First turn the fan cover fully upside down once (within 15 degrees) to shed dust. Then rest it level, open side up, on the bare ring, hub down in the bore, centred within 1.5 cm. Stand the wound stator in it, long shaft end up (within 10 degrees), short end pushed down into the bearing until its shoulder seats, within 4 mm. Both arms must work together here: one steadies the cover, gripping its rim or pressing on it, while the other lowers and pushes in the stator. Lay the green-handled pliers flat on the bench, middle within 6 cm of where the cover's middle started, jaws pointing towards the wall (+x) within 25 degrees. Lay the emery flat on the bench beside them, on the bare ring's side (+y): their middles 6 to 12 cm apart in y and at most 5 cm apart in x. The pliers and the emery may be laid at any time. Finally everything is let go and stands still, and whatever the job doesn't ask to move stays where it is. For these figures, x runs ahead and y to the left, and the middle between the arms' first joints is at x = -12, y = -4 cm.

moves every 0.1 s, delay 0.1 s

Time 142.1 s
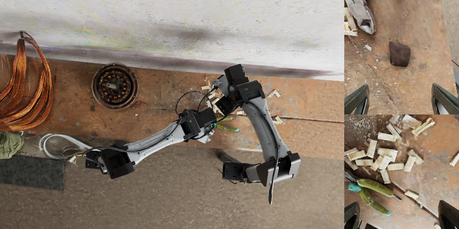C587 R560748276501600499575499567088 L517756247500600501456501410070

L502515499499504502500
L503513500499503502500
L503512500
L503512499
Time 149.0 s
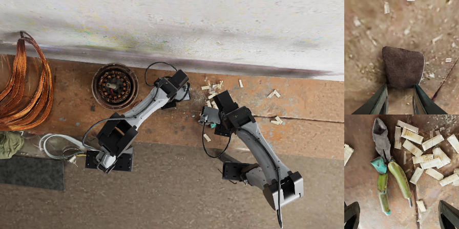C587 R553754256500600502514498599088 L497776278496600498520499402030

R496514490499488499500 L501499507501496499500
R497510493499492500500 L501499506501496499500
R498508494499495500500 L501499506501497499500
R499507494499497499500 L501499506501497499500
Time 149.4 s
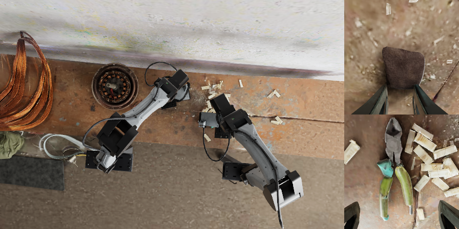C587 R552757254500600502503498600088 L497777278496600498521499402030

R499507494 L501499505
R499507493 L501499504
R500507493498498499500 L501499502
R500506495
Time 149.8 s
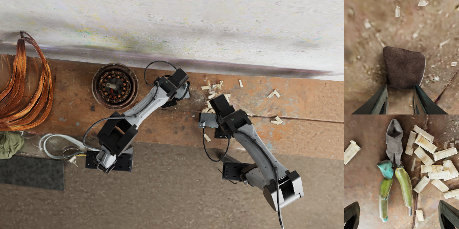C587 R551757253499600502501498600088 L498776279497600498523499403030

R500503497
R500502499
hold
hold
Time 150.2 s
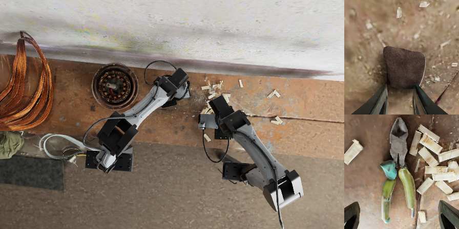C587 R551758252500600501500499600088 L498776279497600498523499403030

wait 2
R497503504501500501500 L496496496498500502500
R495506509503500502500 L491492491496500504500
R495514508503500502500 L491479490497497503514
R496521506 L490468488497494502506
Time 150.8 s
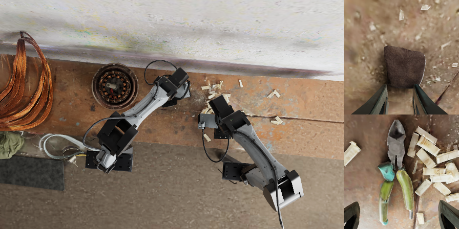C587 R551759253499600503500497600088 L498776280497600499524499403032

R498527503 L487452485501486499511
R498528503 L485437483505479495507
R499526502500501500500 L477431475507470493515
R499524502499501500500 L468438466507464493510
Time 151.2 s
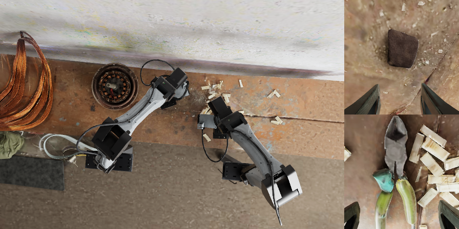C587 R551767253499600503500497600088 L496765278500600501536502407048

R500520501 L460452457504461495510
R500518499498501499500 L457462453503460496505
R500513499 L456466450502462496500
R500509500 L455466446503464497500
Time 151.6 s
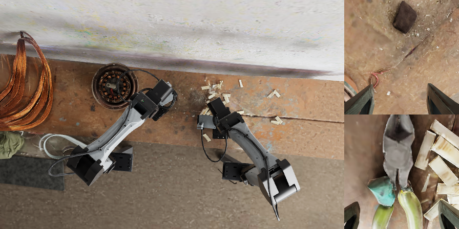C587 R552772252500600501500499600088 L486748268506599510568504426059

R500507500499501500487 L457466445503472497500
R500506500499501500487 L459467445503478497500
R500505499499501500478 L465473453502486498500
R501505499499501499485 L471478460502491498500
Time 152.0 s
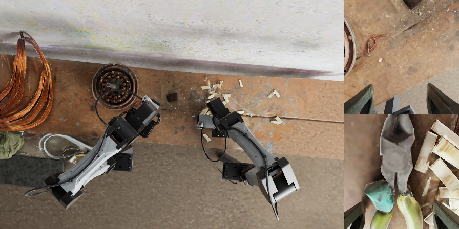C587 R551774252499600502500498600072 L476736253510598518584501447059

R501505499498501499478 L479488472501495500500
R501505499499501499485 L483495480
R500504499499501499471 L487500487499499503500
R501504499499501499474 L489502490499500503500
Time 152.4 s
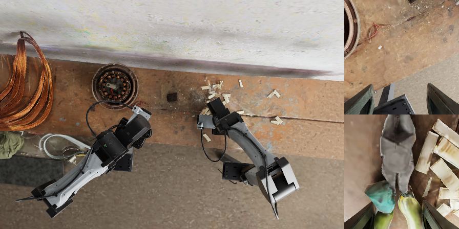C587 R551774252499600502500498600052 L472730247512597521587500451059

R501505499499500499460 L491502492
R501505499499500499460 L491501493
R501505499499500499460 L492501493
R501505499 L492501493
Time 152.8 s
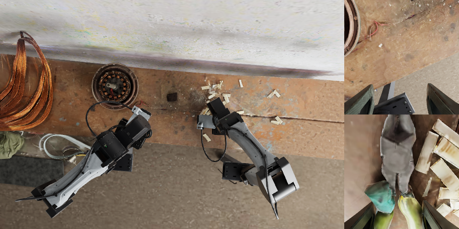C587 R551774252499600502500498600052 L471731246512597521587500451059

R501504499 L493501494
R501504499 L495501496
R501505499 L497501498
R501504499
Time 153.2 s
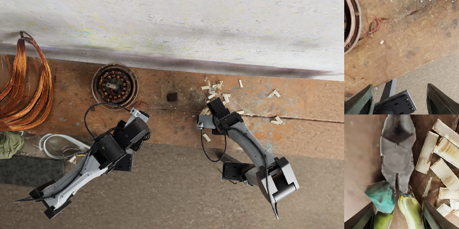C587 R551774252499600502500498600052 L470731244510597521587501451059

R501504499
R501505499
R501504499
R501505499
R501505499
R501504499
R501504499
R506499490495502497490
R511494481490503494490
R505478488493512496490
R499462496495521497490
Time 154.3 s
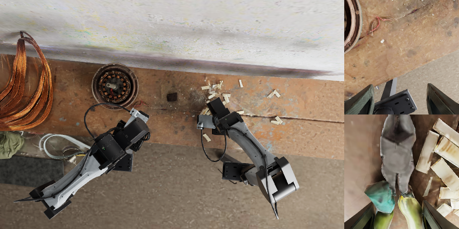C587 R552774252501600500501500600052 L469731244510597521587502451059

R486456512500531499490
R474455526504539501490
R472466527504544501490
R475477521501548500490
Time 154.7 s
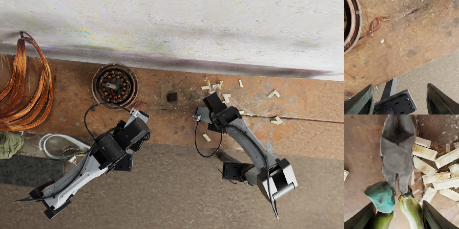C587 R547764257501600500528500596052 L469731244510597521587502451059

R479484517499550499490
R478485518500551499490
R477485521501551500490
R476485521502551500490
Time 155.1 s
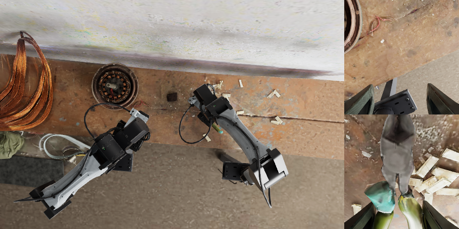C587 R539762263503600498567500574052 L469731244510597521587502451059

R477487521502551501490
R477488521502550500490
R475490523503548501490
R474491525504546501490
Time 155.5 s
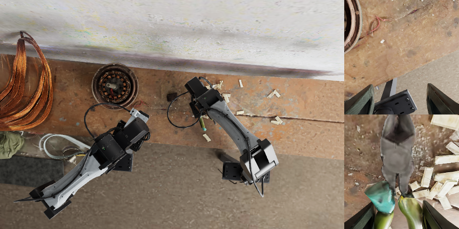C587 R532762270503600497594498535052 L469731244510597521587501451059

R469496530506537504490
R466500535507529505490
R474511528506519504490
R481520520505511503490
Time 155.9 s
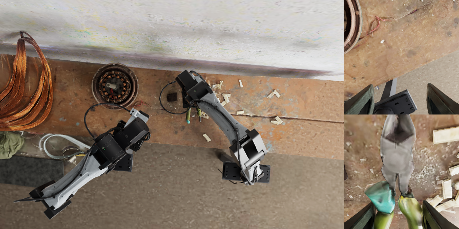C587 R524766278501600498600499502052 L469731244510597521587501451059

R492519510503506501490
R498517505502504500490
R500509503
R500504503502502500490
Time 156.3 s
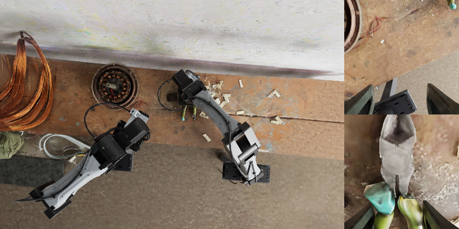C587 R522774280501600498600499496052 L469731244510597521587501451060

R500502502
R500502502
R501502502
R501502502
R500502502
R501502502
R501502502
R501502502
R501502502
R501502502
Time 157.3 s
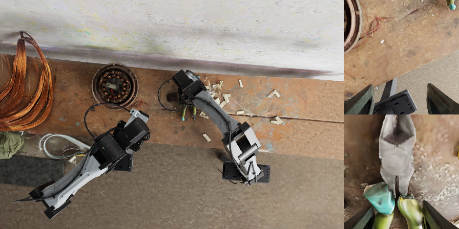C587 R522774280501600498600499496052 L469731244510597521587501451060

R501502501
R501502501
R501502501
R501502501501501499518
R501502501501501499518
R501502501500501499516
R501499502
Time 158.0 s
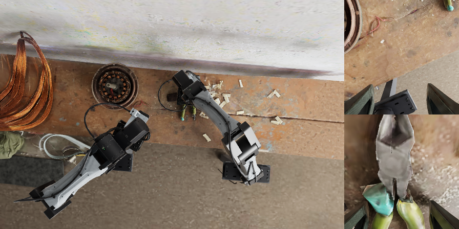C587 R521775280500600499600500495068 L469731244510597521587501451060

R500497503
R500496503
R506489494497500497500
R513482486494500494500
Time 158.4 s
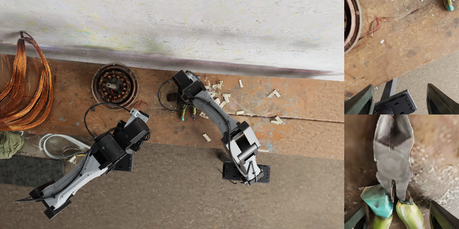C587 R522776280501600498600499494068 L469731244510597521587501451060

R512463485495500495500
R508446488498501498500
R503435490502500501500
R501429489506500504500
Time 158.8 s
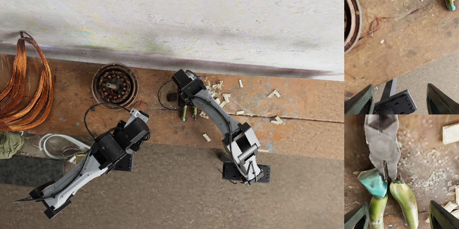C587 R523769277505600494600495494068 L469731244510597521587501451060

R502441488505499504500
R503457489504499503500
R504474493
R503484495
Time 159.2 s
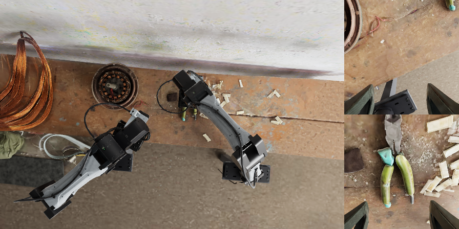C587 R523755275502600498600498495068 L469731244510597521587501451060

R502486497
R501486498
R501486499
R501486499
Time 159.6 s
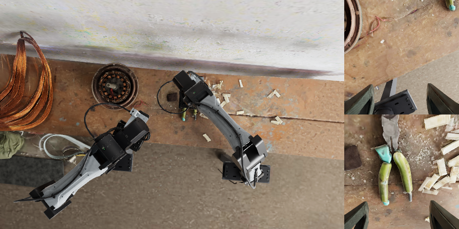C587 R523755274502600497600497495068 L469731244510597521587501451060

R500486499
R500489500
R500493501
R500499501
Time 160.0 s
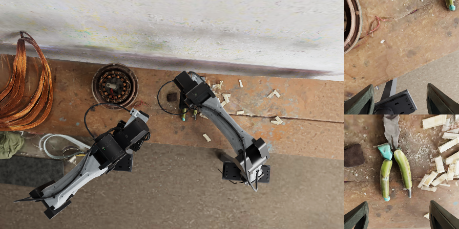C587 R524751274501600499600499495068 L469731244510597521587501451060

hold
R500502500
R500502500
R500502500
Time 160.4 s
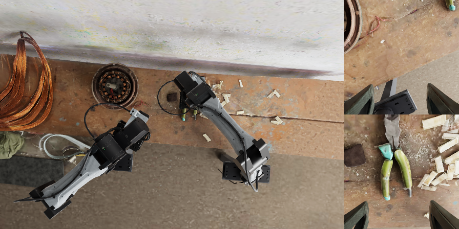C587 R524751274501600499600499495068 L469731244510597521587501451060

R500502500
R500502500
R500502500
hold
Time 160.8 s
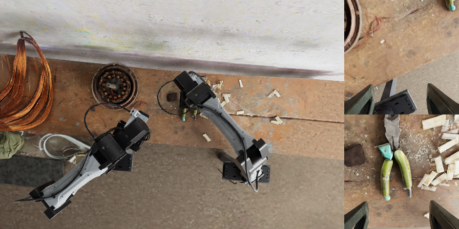C587 R524751274501600499600499495068 L469731244510597521587501451060

hold
hold
hold
hold
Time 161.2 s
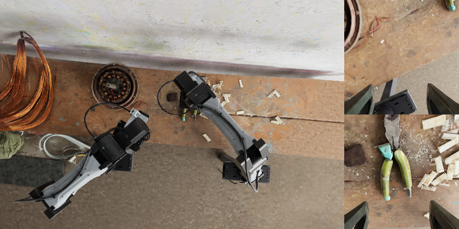C587 R524751274501600499600499495068 L469731244510597521587501451060

done
